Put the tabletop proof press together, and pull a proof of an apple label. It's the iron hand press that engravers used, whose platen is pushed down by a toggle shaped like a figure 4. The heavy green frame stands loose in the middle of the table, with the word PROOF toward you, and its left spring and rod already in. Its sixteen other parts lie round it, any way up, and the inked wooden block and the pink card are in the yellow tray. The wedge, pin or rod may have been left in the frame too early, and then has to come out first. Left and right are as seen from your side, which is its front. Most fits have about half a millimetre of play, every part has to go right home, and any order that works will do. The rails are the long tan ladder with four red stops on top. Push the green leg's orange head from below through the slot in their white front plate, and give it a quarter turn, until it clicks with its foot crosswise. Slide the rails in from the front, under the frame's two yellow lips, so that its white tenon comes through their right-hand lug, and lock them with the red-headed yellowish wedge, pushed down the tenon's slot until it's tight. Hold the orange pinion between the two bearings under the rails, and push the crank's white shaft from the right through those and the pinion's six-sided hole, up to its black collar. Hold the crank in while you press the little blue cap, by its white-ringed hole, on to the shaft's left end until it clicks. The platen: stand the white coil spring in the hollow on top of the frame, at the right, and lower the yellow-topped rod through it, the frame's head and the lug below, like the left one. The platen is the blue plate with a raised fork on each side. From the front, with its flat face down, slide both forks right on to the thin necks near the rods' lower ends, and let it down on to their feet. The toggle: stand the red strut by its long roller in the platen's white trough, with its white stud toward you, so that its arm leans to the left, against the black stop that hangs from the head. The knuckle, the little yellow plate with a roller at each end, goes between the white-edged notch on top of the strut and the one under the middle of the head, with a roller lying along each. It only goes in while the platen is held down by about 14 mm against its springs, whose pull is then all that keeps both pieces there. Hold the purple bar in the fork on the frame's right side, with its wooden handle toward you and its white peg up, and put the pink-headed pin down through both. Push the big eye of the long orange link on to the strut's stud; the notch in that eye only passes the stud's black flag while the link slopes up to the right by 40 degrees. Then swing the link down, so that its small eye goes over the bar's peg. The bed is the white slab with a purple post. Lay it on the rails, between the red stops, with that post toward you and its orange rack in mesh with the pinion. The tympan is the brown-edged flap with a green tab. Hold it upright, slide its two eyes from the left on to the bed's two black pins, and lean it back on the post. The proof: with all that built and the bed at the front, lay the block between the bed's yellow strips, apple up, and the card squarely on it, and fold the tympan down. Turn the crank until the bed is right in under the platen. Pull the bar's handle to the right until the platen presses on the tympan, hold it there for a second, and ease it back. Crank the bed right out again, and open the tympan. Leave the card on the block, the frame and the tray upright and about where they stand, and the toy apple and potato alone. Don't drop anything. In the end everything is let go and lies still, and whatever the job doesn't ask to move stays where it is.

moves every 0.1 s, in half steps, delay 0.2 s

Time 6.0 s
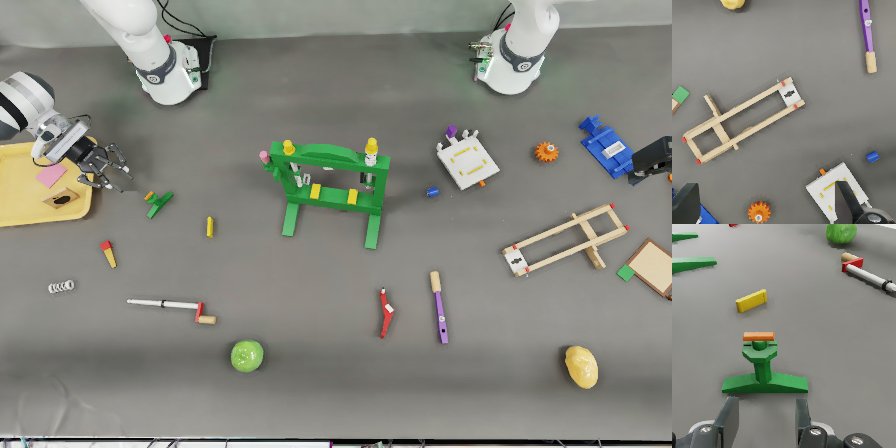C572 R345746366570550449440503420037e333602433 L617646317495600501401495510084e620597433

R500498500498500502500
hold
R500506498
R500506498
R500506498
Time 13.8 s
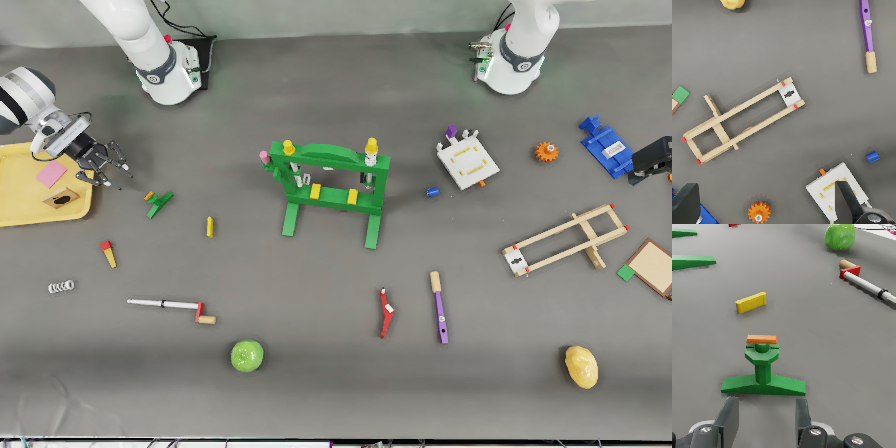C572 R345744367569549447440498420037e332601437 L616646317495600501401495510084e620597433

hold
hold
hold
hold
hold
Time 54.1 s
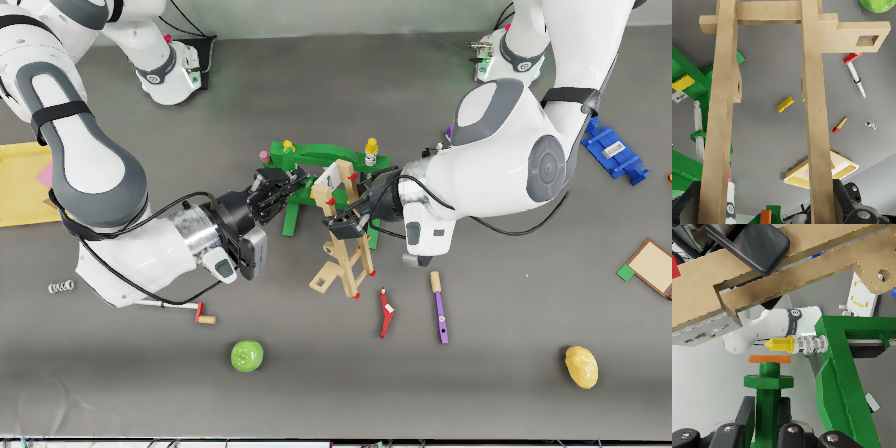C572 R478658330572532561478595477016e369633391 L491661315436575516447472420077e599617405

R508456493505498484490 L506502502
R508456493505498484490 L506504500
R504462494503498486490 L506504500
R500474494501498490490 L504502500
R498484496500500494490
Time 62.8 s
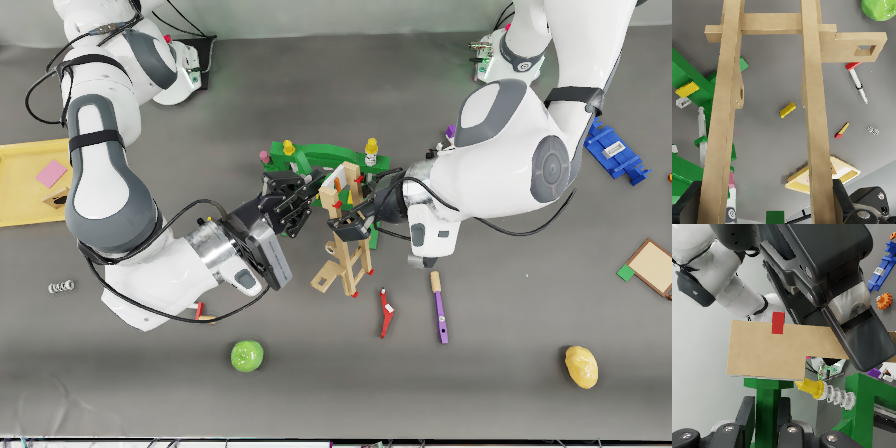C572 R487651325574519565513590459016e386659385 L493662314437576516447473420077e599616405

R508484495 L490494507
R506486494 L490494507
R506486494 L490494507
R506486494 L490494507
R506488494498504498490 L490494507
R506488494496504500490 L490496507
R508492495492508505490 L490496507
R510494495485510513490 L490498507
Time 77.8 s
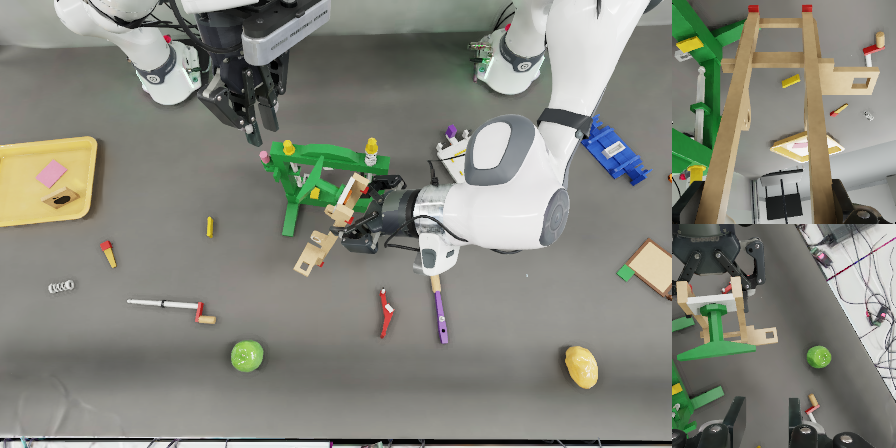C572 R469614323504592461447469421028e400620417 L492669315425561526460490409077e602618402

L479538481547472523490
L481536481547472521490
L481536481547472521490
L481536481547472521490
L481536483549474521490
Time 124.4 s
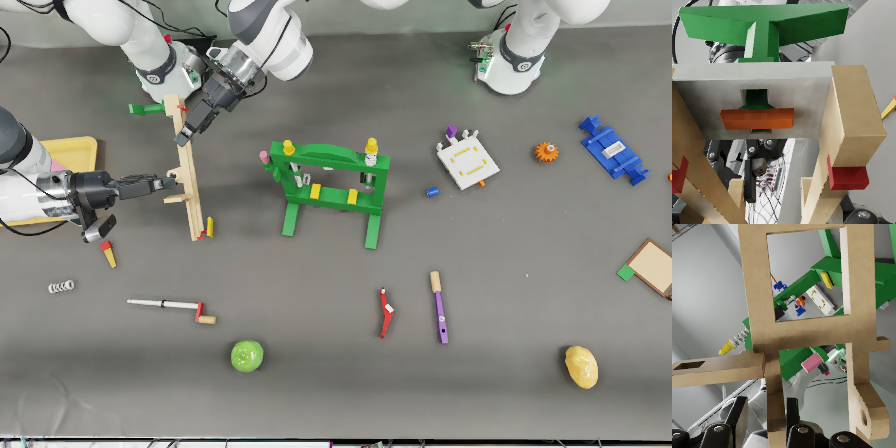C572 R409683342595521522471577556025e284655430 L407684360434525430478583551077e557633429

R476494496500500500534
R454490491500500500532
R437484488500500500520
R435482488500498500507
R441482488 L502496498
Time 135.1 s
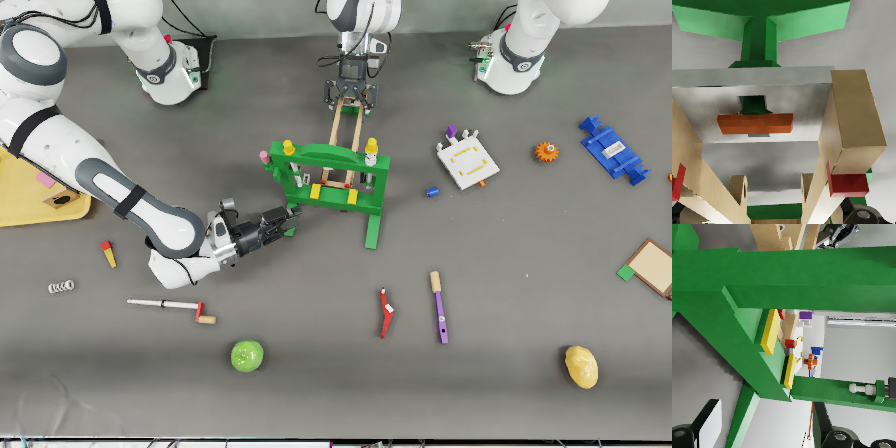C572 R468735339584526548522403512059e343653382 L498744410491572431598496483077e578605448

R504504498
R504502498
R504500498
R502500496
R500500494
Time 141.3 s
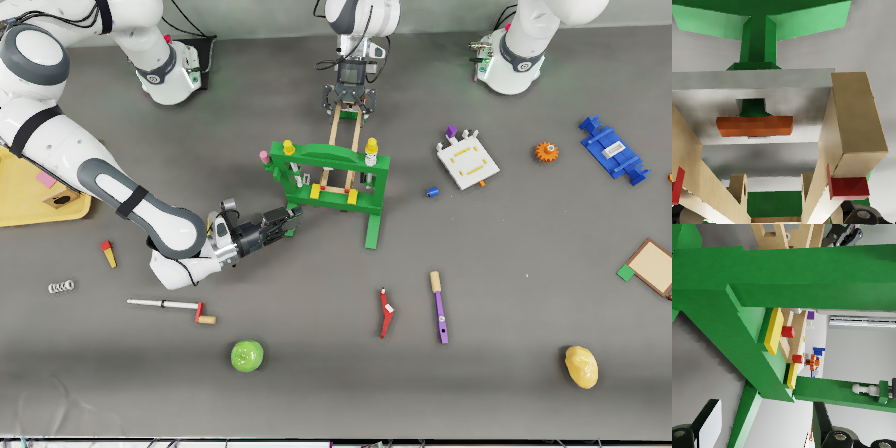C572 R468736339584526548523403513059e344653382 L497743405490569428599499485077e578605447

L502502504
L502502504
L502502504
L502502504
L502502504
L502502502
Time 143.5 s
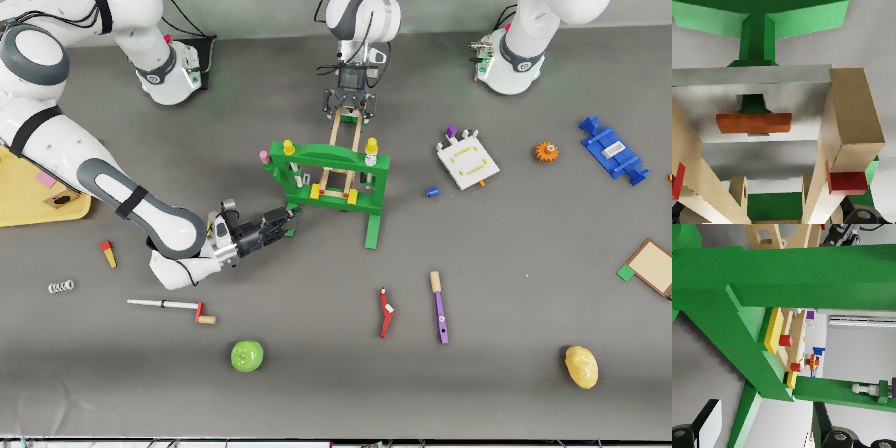C572 R468735339584526548523403513059e344653382 L497744402489569429599498483077e578606445

L494502476
L494500476
L493500478
L493500478
L495500478
L495502480
L495502482
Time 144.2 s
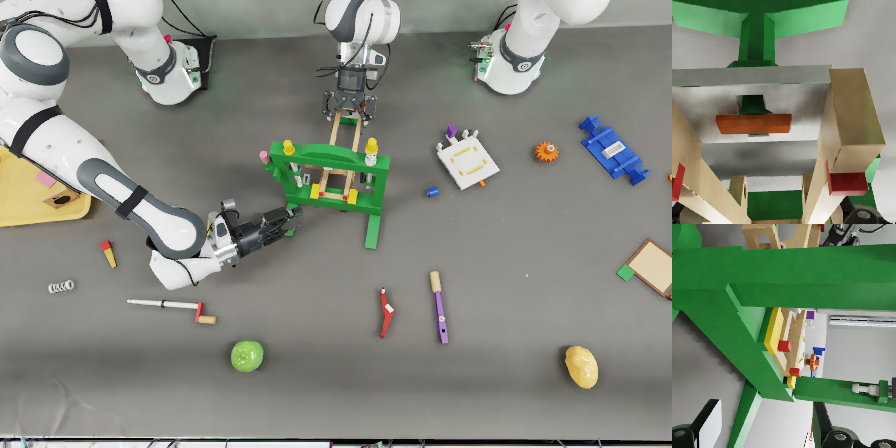C572 R468735339584526548523403513059e344653382 L496744401489569428599498483077e577606445

L495502484
L495502486
L495502486
L497502488
L497502488
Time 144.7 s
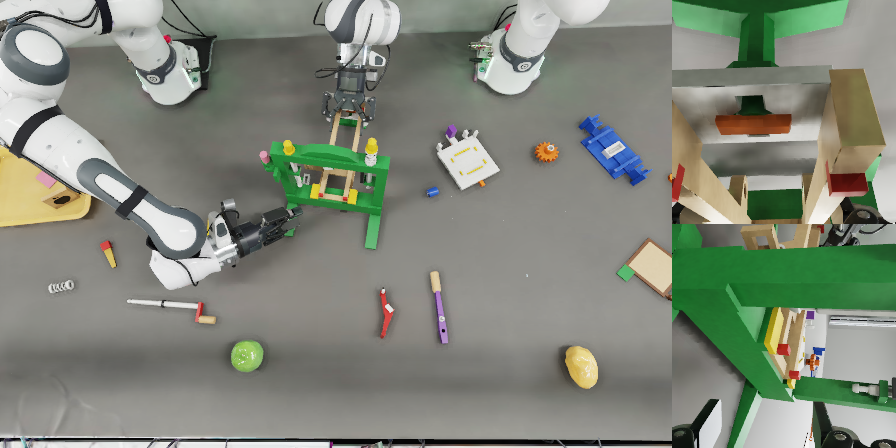C572 R468735339584526548523403513059e344653382 L496744400489569428599498483077e577606445

L497502490
L497502492
L498502494
L498502496
hold
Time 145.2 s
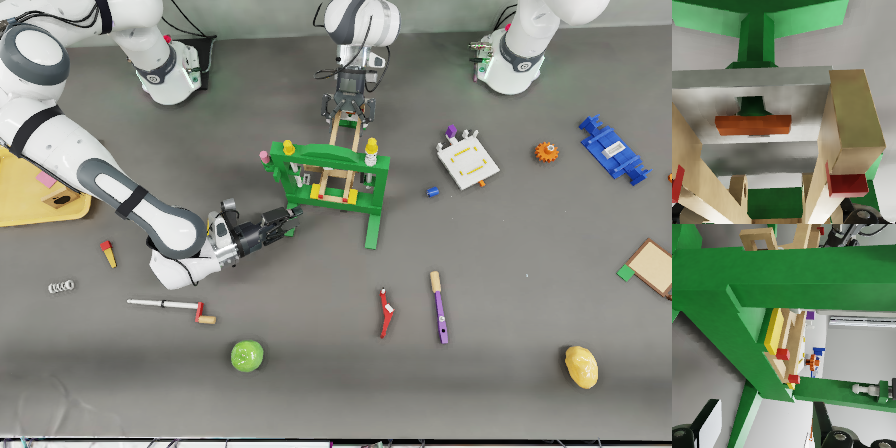C572 R468735339584526548523403513059e344653382 L496744399489568428599498483077e577606444

hold
L498502498498498500514
L498502498498498500508
L498502498498498500508
L500502500498498500505
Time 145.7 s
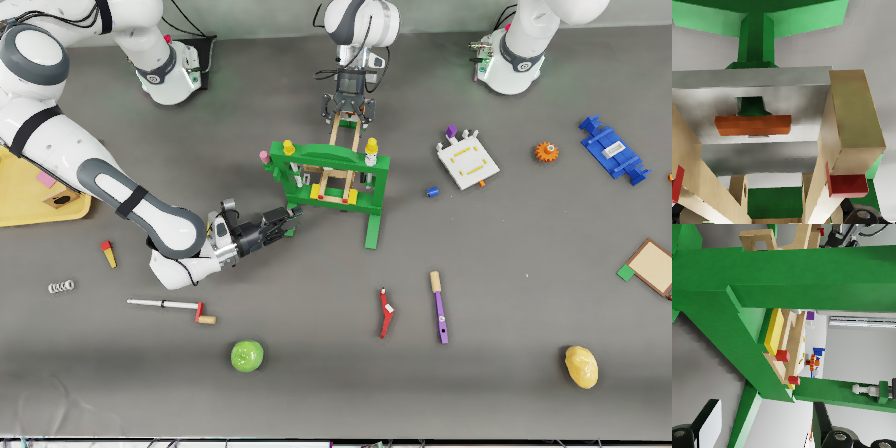C572 R468735339584526548523403513059e344653382 L496744398489568428599498483078e577607444

L502500504
L501496508
L501494508
L503492508
L504492504
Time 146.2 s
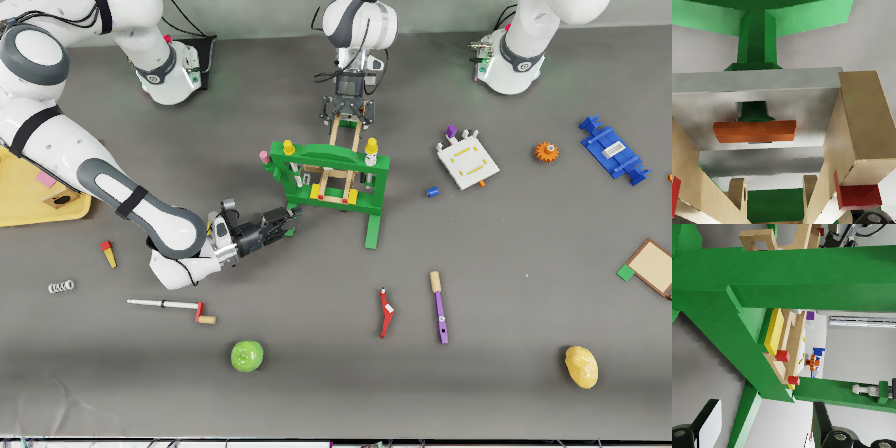C572 R468735339584526548523403513059e344653382 L495745397490568427599497484084e576608444

L506494502
L506494500
L506494500
L506494500
L506494500
L506496500
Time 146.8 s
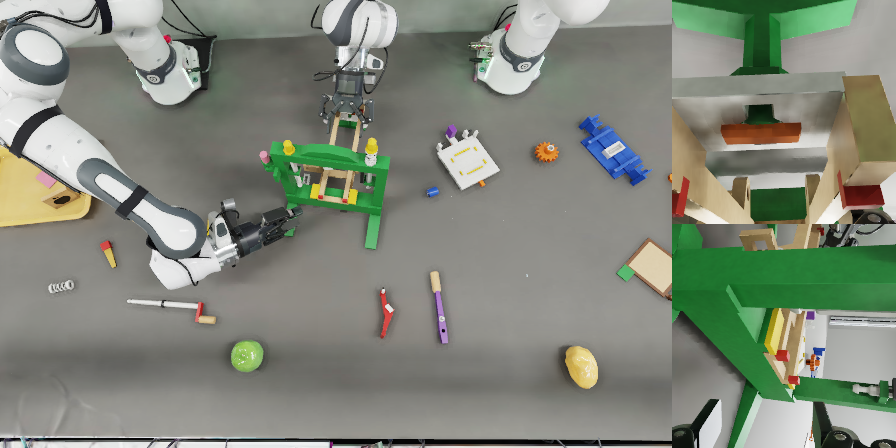C572 R468736339584526548523404513059e344653382 L495745398490567427599497483084e576607444

L508498503
L508500503
L508502503
L506502502
hold
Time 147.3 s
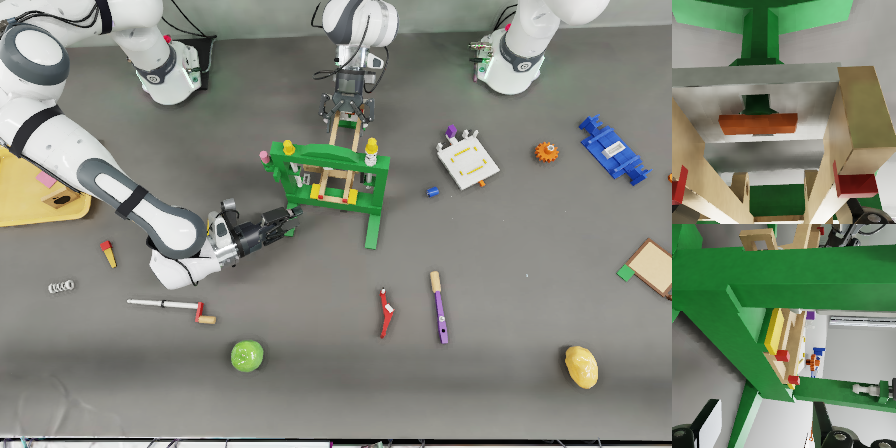C572 R468736339584526548523404513059e344653382 L495744398489567427599498484084e576607444

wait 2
L498502496504500500500
L496502494508500501500
L495504482516500499500
L492506473524502496500
L489506457534504494500
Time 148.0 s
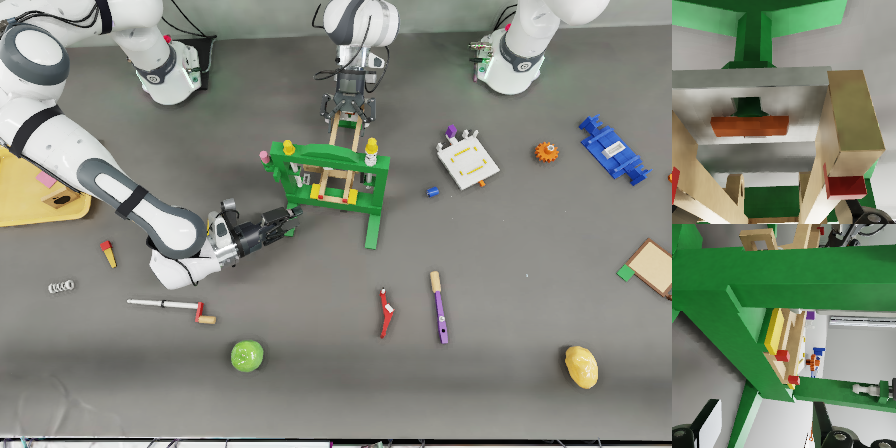C572 R468736339584526548523404513059e344653382 L496744398490568427599498485084e577607444

L483506445541504493500
L480506437539504492500
L478506434532506494500
L481508453520506497500
L483512459514506497500
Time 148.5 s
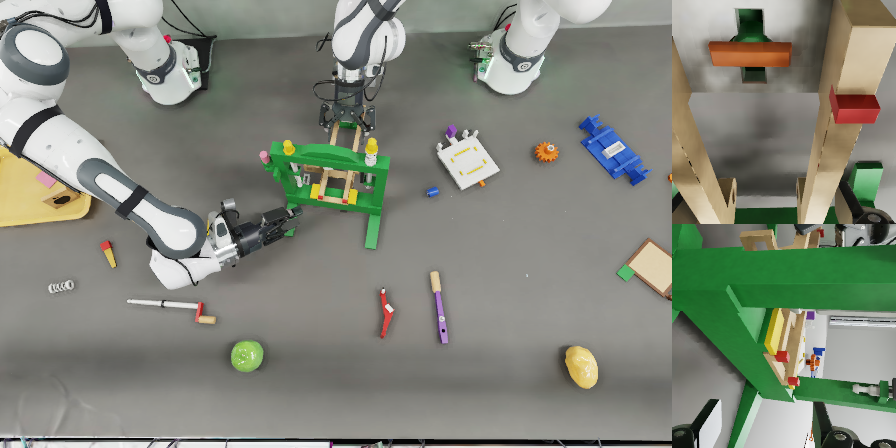C572 R468736339584526548523404513059e344653382 L496744391494582443599498486085e580606439

L484516467510506497500
L484518465508506497500
L484520467506506496500
L484522467506504496500
L484522467504504496500
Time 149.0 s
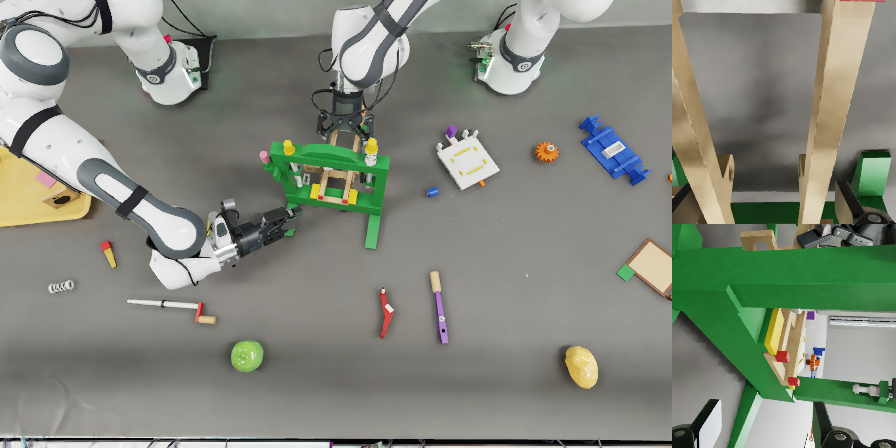C572 R468736339584526548523404513059e344653382 L495743386493586449599499486085e582606436

L484522467504504496500
L484522467504506496500
L484520469504506498500
L486520471502506498500
L486520475502504498500
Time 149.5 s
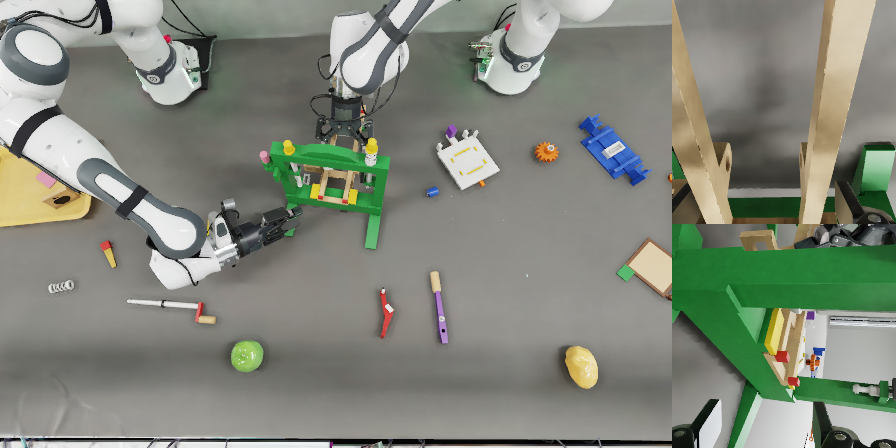C572 R468736339584526548523404513059e344653382 L494743382494586450599499486085e581607434

L487520479502506498500
L487520481502506496500
L487518483502506496500
L487518483502506496500
L487518483502506498500
L489518485
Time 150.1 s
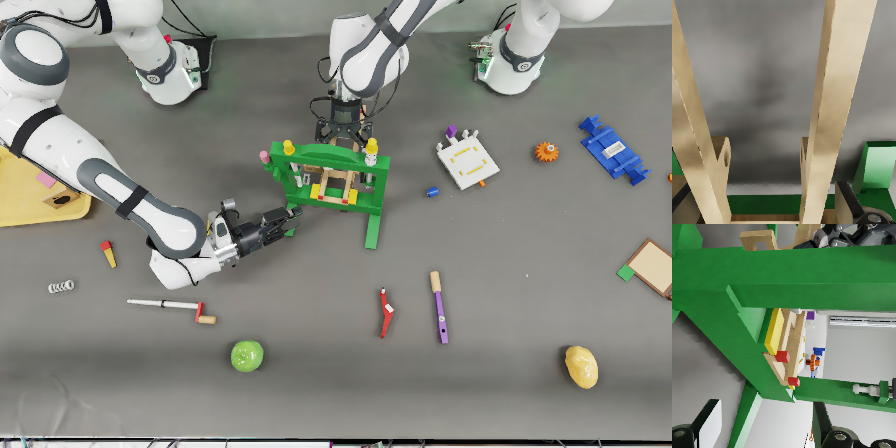C572 R468736339584526548523404513059e344653382 L494743381494586450599499486085e581607433

L489514491
L490508497
L494502502
L496496504
L500492504
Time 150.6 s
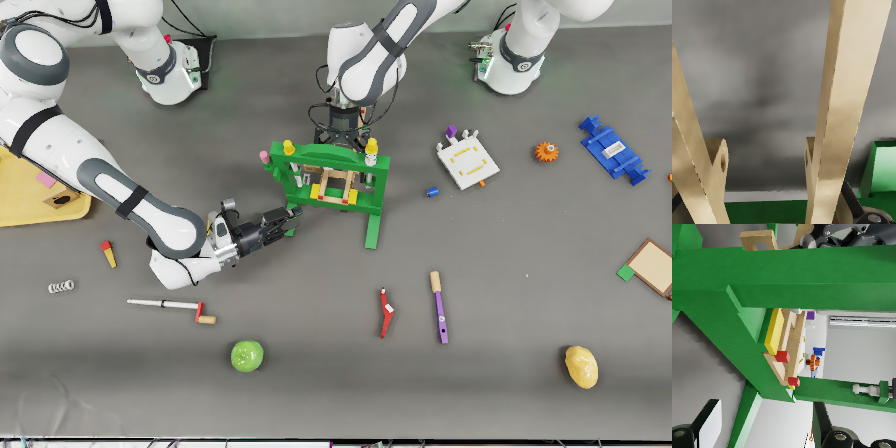C572 R468736339584526548523404513059e344653382 L493746378494587451599498484085e579609431

L500492502
L502492502
L502492500
L502492500
L502492500
L504494502
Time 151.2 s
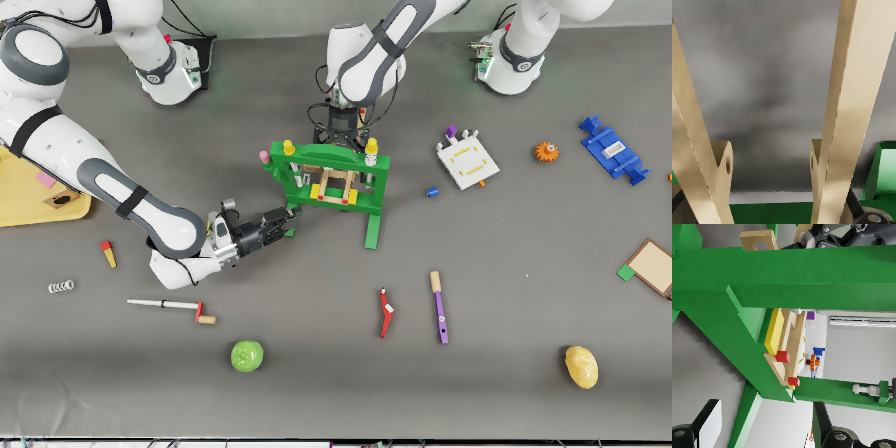C572 R468736339584526548523404513059e344653382 L492747379493587451599498483085e579610431

L504496502
L506498502
L506500504
L506502504
L506502504
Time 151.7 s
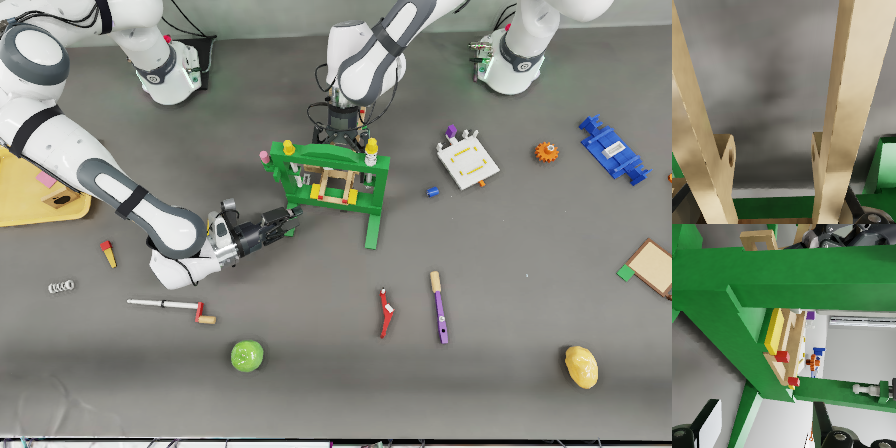C572 R468736339584526548523404513059e344653382 L492746378493587451598498483085e579609431

L504500502
hold
hold
L498500498
L498500496
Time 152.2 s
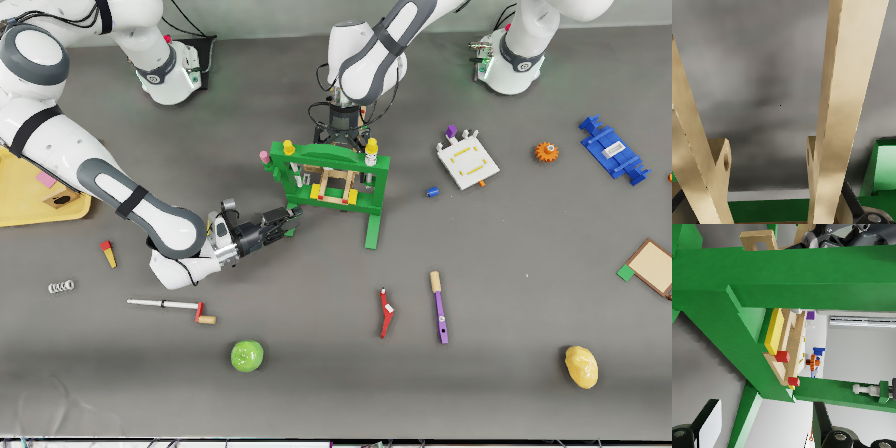C572 R468736339584526548523404513059e344653382 L493746379493587451598498483085e580609431

L499502492
L497502488
L495502482
L496502476
L494502474
L492502469
L490502467
L490504469
L488506467
L488508467
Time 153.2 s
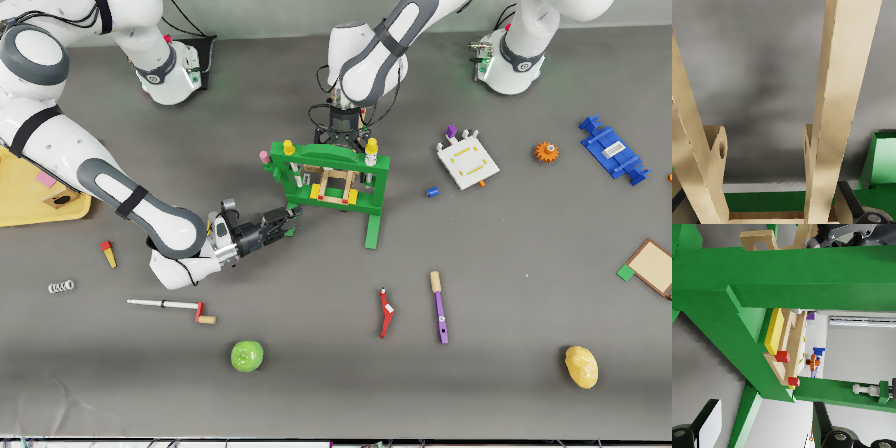C572 R468736339584526548523404513059e344653382 L493745376493586450599499484085e580609431

L488510469
L488512465
L486514463
L486516463
L486518463
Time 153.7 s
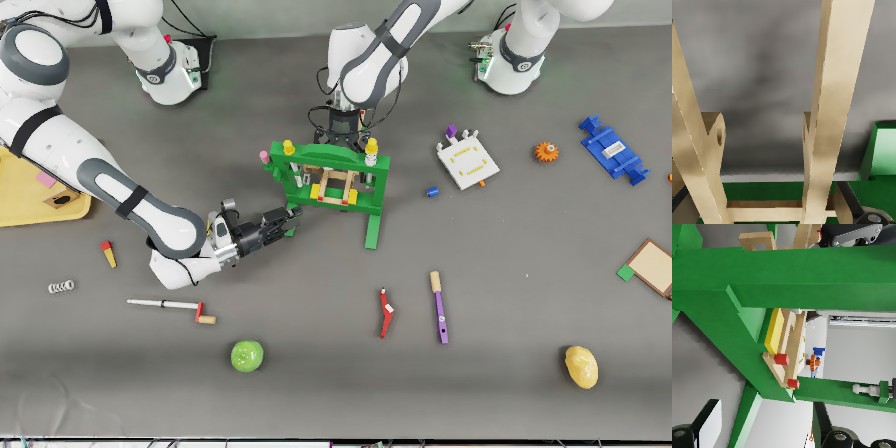C572 R468736339584526548523404513059e344653382 L492744374493586450599499485085e580609431

L486520463504504496500
L486522465504504496500
L486522463504502496500
L486524463504502496500
L488524465504502496500
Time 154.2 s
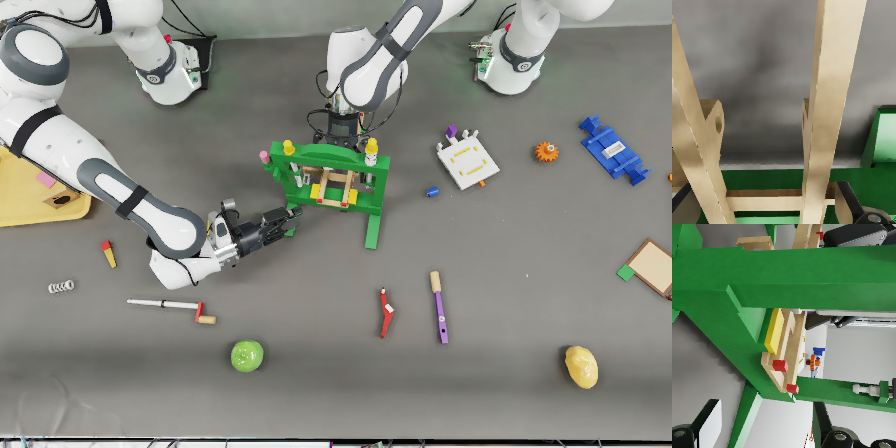C572 R468736339584526548523404513059e344653382 L492743371493586449599499485085e580609430

L488526465504502496500
L488526465506502496500
L490528467506502496500
L490528465506502496500
L488530465506502496500
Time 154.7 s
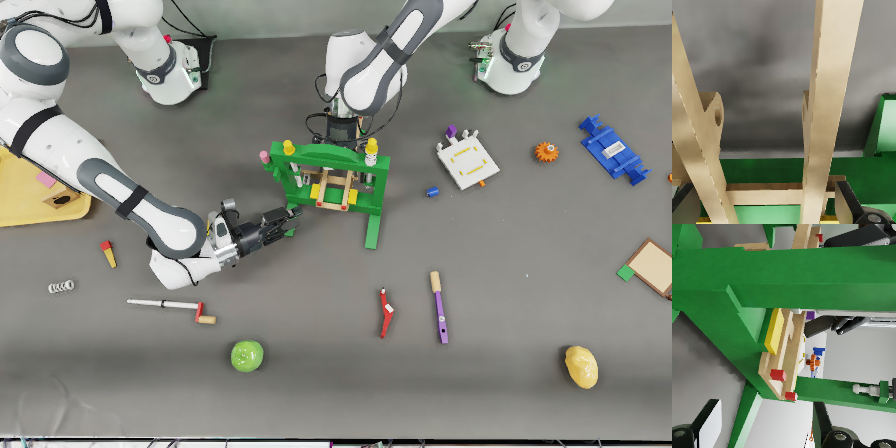C572 R468736339584526548523404513059e344653382 L491742368493585448599499485085e580610429

L490532467506502496500
L488532469506502496500
L500500500500500500500
L500500500
hold
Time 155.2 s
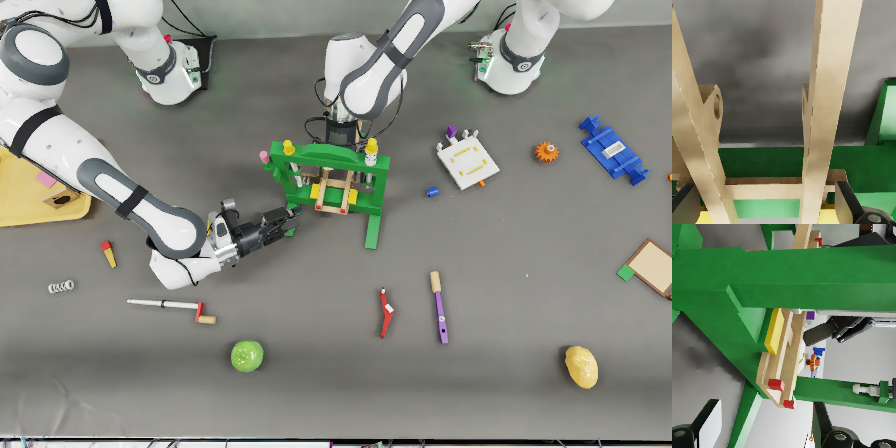C572 R468736339584526548523404513059e344653382 L491742365493585448599499485085e580611428

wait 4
L502504500
L502504500
L500508502
L500510506502500500500
L499516508504502498500
L499520510
L499520510
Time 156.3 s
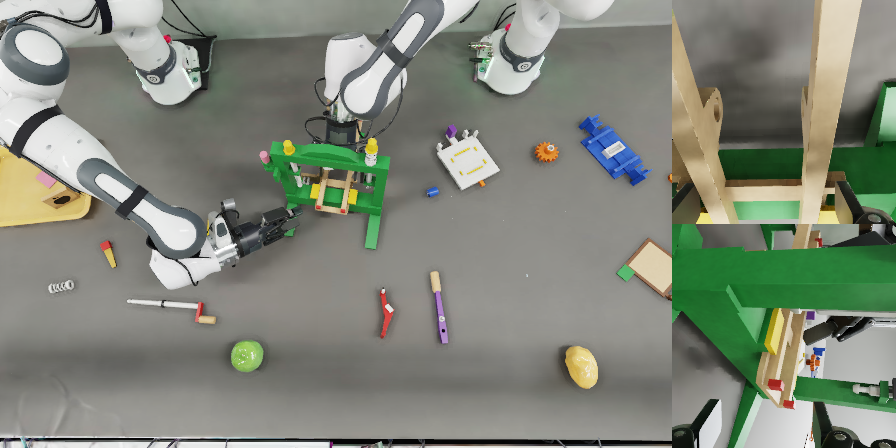C572 R468736339584526548523404513059e344653382 L491742365493585448599499485085e580611428

L499522510506502498500
L499524512506502498500
L499524510506502498500
L499524508506500498500
L499524508506500498500
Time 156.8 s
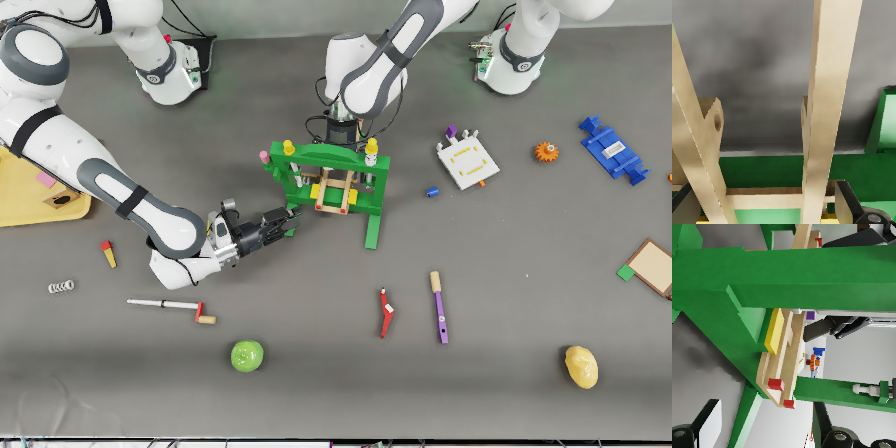C572 R468736339584526548523404513059e344653382 L491743366493586449599499484085e580611428

L499522508506500498500
L499522508506500498500
L499522508506500498500
L497522508506500498500
L498522506506500498500
L498522506506500498500
L498522506506500498500
L500522506506500498500
L500522504506500498500
L502522502506500498500
L504522498506500498500
L502522496506500498500
L500522494506500498500
L496522494506500498500
L492522494506500498500
L491522491506500498500
L491522491506500498500
L491522487506502498500
L493522482506502498500
L491522477506502498500
L492522471
L492522469
L490522465
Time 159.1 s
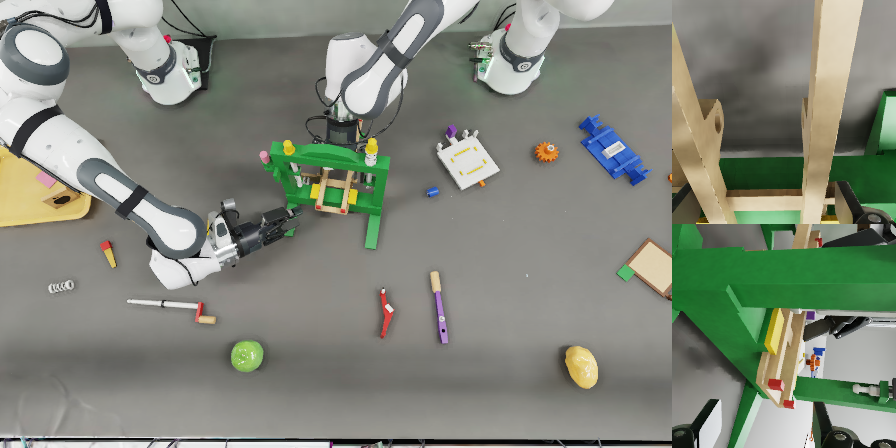C572 R468736339584526548523404513059e344653382 L491743367492586449599499484085e580611428

L490522461
L490522461
L500500500500500500500
L500500500
hold
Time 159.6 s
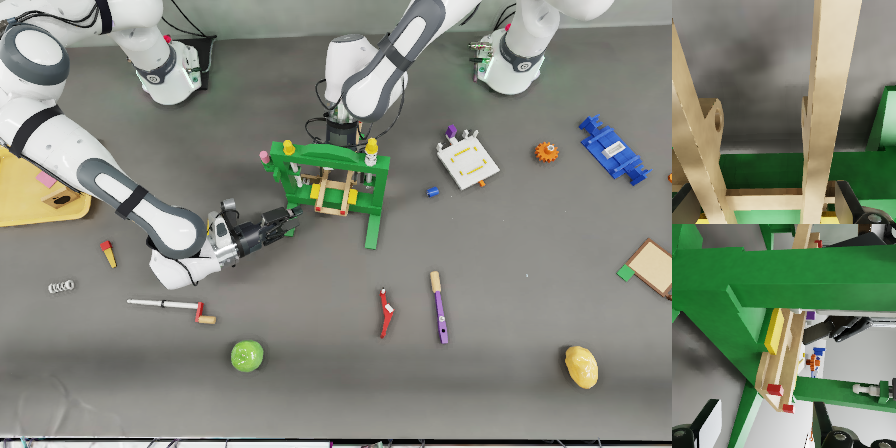C572 R468736339584526548523404513059e344653382 L491743365492586450599499484085e580611427

hold
L500502502
hold
L500508504
L500512506502500498500
L497516508
L497518510
L497518508
L496518506502500498500
L496516504
L496516500
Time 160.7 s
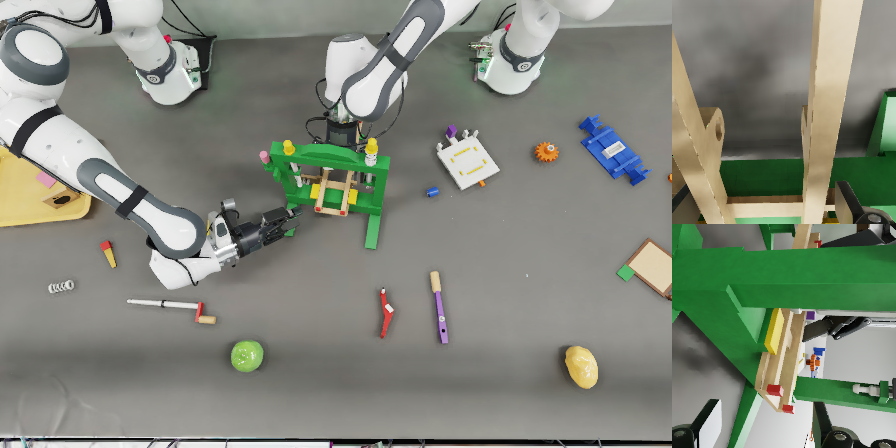C572 R468736339584526548523404513059e344653382 L491744366493586450599499483085e579611427

L496512498
L496508496
L494504496
L494502494
L494498494
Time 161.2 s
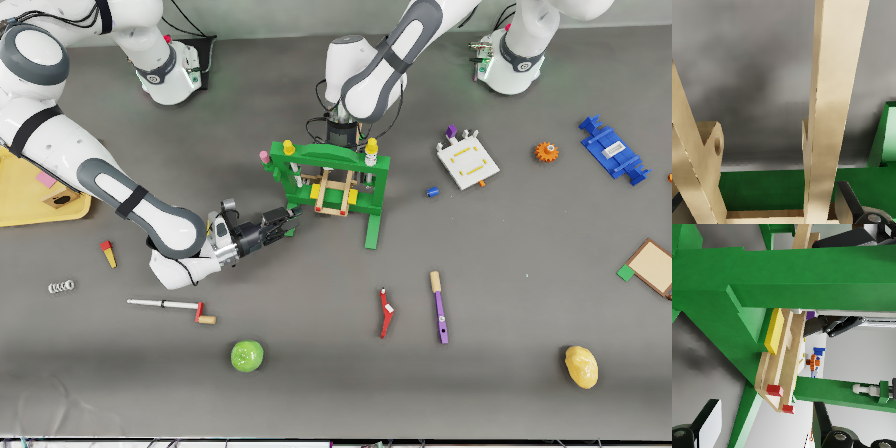C572 R468736339584526548523404513059e344653382 L491746368493587451599499483085e579612427

L494494494
L496492494
L498492496
L500494498
L500496498
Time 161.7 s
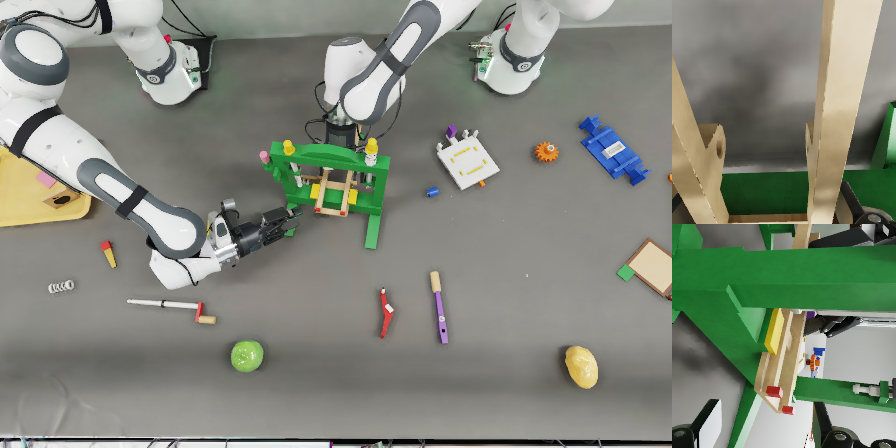C572 R468736339584526548523404513059e344653382 L490746367493587451599499483085e578612426

hold
hold
L504498498
L506498496
L508500495
L510500493
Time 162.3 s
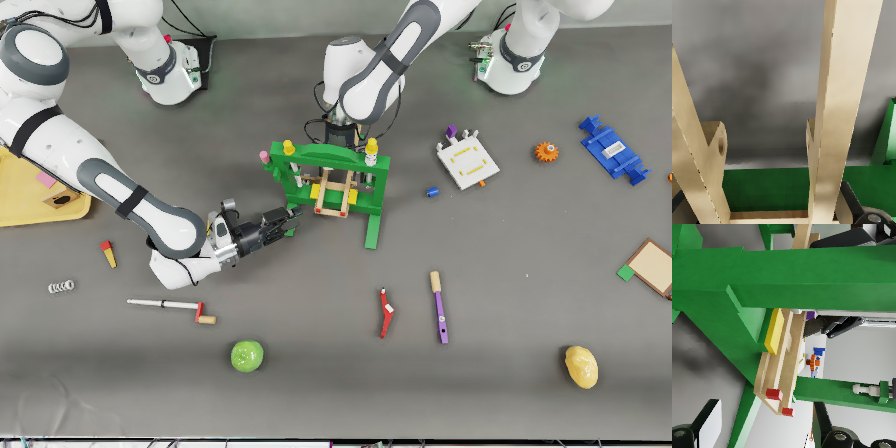C572 R468736339584526548523404513059e344653382 L490746367493587451599498484085e578612426

L510500493
L506500494
L502500494
L496500496
L492500496
L488500495
L486502497
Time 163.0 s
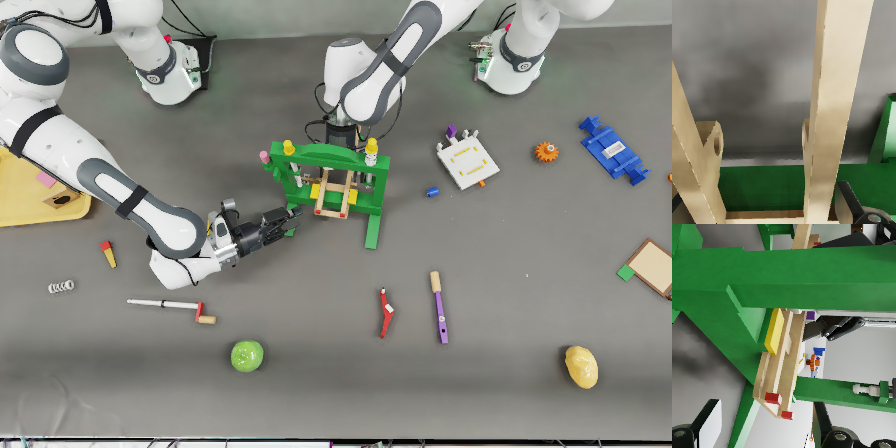C572 R468736339584526548523404513059e344653382 L491746366493587451599499484085e578612426

L488504497
L492506497
L498506496
L502508494
L503508488
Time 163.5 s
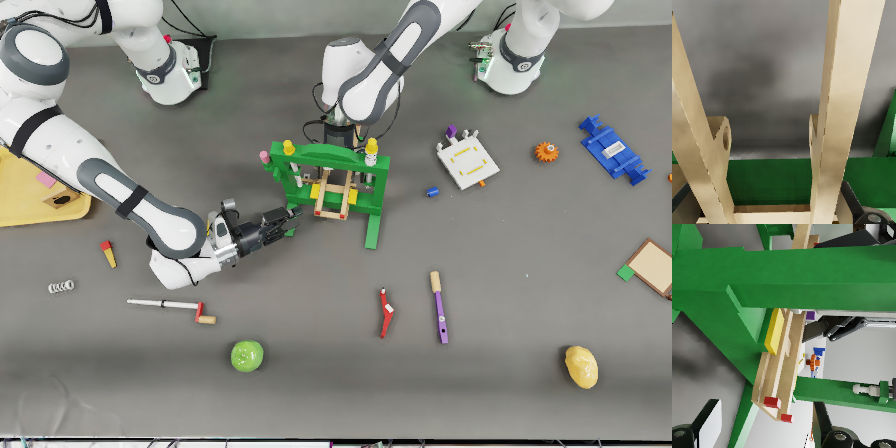C572 R468736339584526548523404513059e344653382 L489745365493586450599499484085e578613426

L503508484
L501508482
L499508480
L499508482
L497508486502506498500
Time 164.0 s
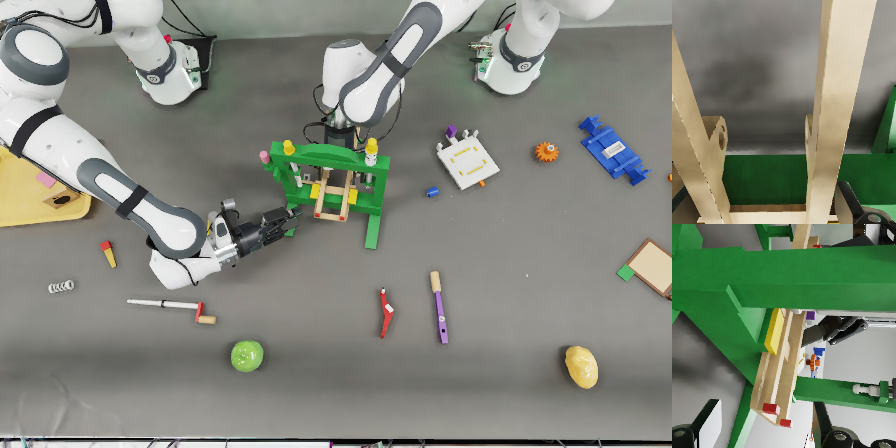C572 R468736339584526548523404513059e344653382 L490745363493586450599499485085e578613425

L497508486502506496500
L497508486502506498500
L497508486
L497508486
L497508486
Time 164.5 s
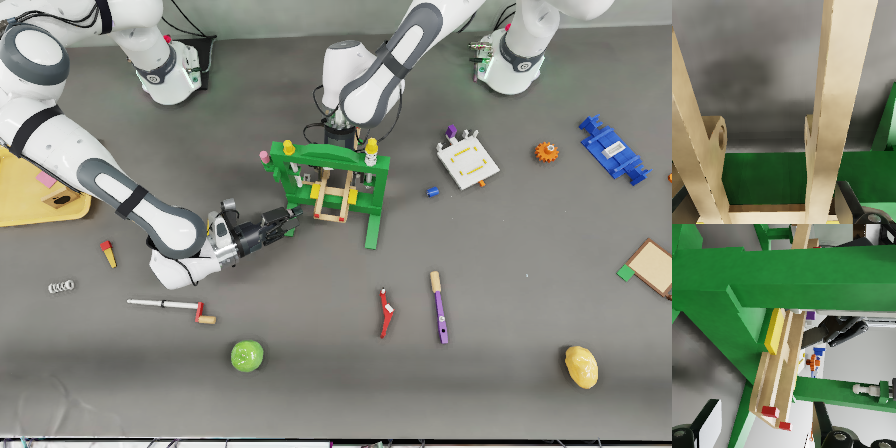C572 R468736339584526548523404513059e344653382 L490745363493586450599499485085e578613425

L497508488
L497508488
L497508488
R498498500498496498500 L499502492
R494496498496494498500 L498496496
R486490497488484493500 L502476506
R476484494483476491500 L503458518502502500500
R467478486477466487500 L502432532500500500500
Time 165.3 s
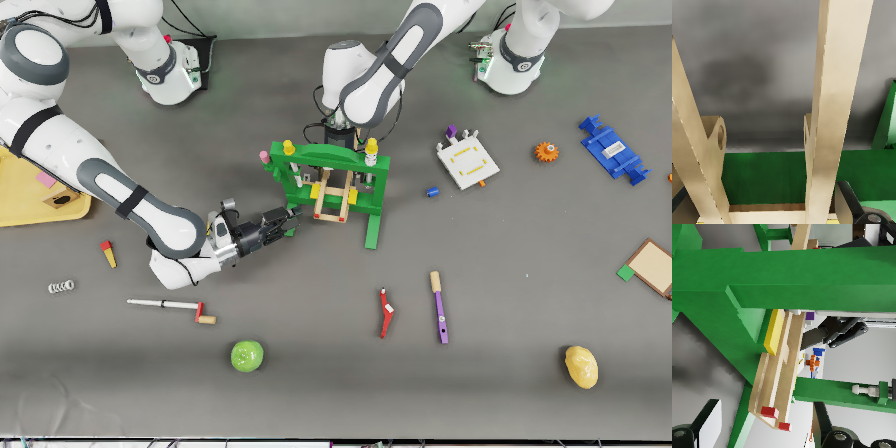C572 R468735340583526549523404513059e344653382 L490744363493586450599499484085e579612425

R461476480473460482500 L505412546
R475486478479470485500 L511426543
R481494477479472485480 L501422548496500502500
R483502481479470485480 L495424548496496504500
R485508483481470485482 L493436544496496506500
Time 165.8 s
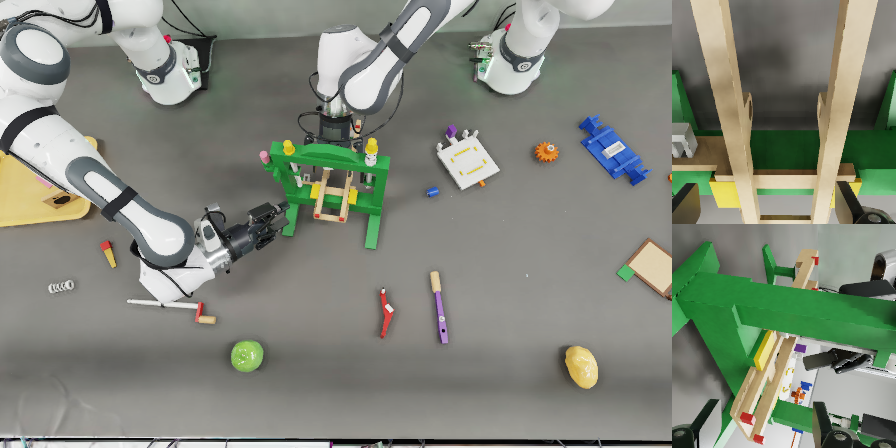C572 R461729340575528560513405528059e345653382 L487735366492586450599501486085e582609429

R483508481483472485500 L479434543496492508500
R481508479483472485500 L469432540493490512500
R477508479483470483500 L457428539493486514500
R485512479487478487500 L466444532493488512500
R485512479487478487500 L458442529493488512500
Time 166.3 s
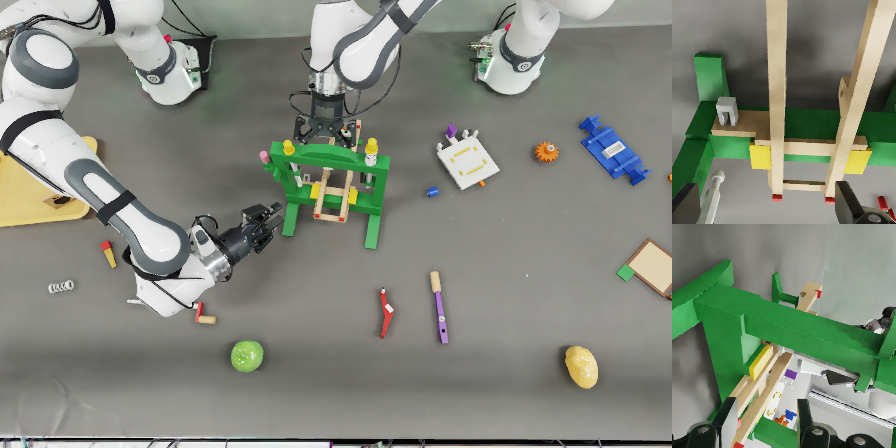C572 R456726339565531569501408540039e348655381 L481723371489584447599506489085e584605434

R481512481485476487500 L452440527493488514500
R477510483483472485500 L444432525493486518500
R483512483487478487500 L454444523495488514500
R481512481487478487500 L451442519495488514500
R477514483485476487500 L447440517493488516500
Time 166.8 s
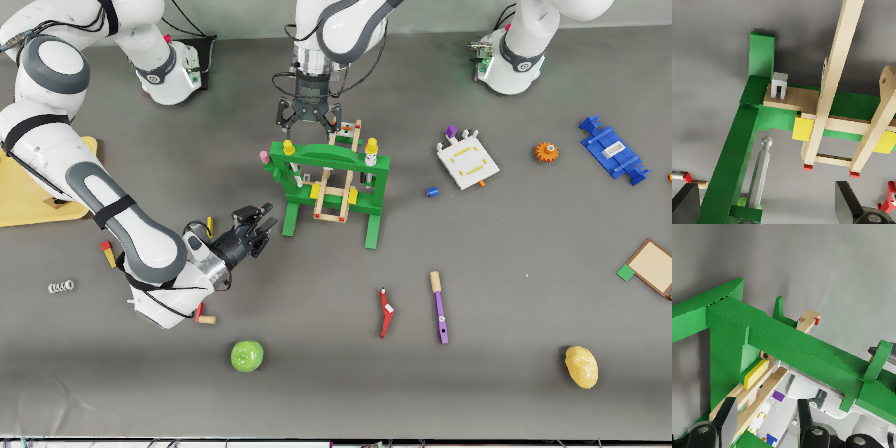C572 R452724338557534575490413548039e352658380 L472712374485581443599514495085e584605437

R471514482485472485500 L439436516493486520500
R479514483487478487500 L449450515495490516500
R479514483487478487500 L443452510493490516500
R475516484487476487500 L436450504493490518500
R469516486485472485500 L426446499491488519500
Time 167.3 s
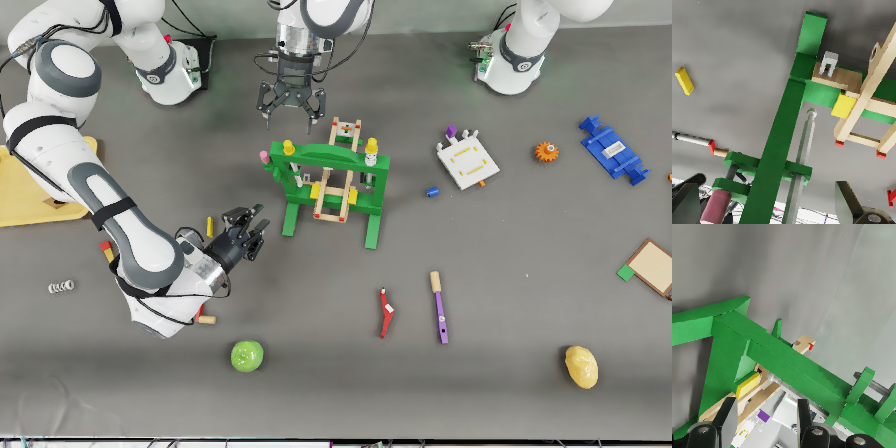C572 R447722337548538579478418553039e357661379 L462700376481577439597524501085e582605439

R477516485489478487500 L436456498491492515500
R477518485489478487500 L432456494491492517500
R473520484487478487500 L429452487489492519500
R465520486485474487500 L423444481489490523500
R471520486489480489500 L435456486489492517500
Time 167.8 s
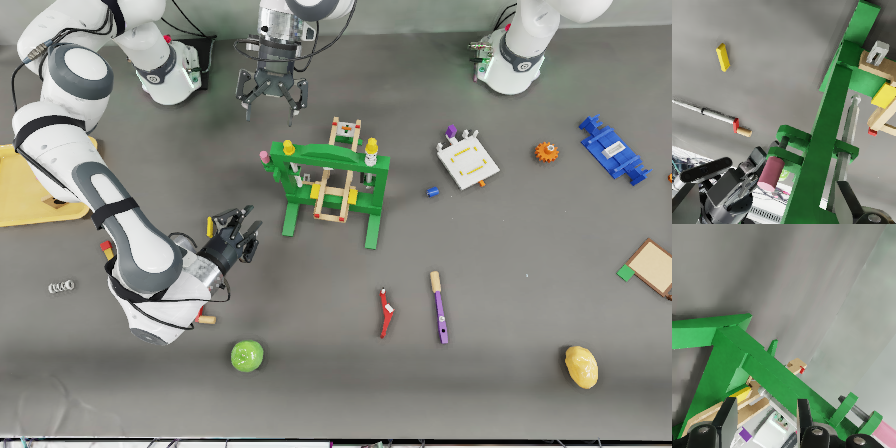C572 R442720336539543582465425556039e362663379 L452690375477573436594534506085e579607438

R469518486489478489500 L431454484489494519500
R467520488487476487500 L427450481489494521500
R461522487485474487500 L421442477487492523500
R469524490489478489500 L433454482489494519500
R461522489487474489500 L431452482489494519500
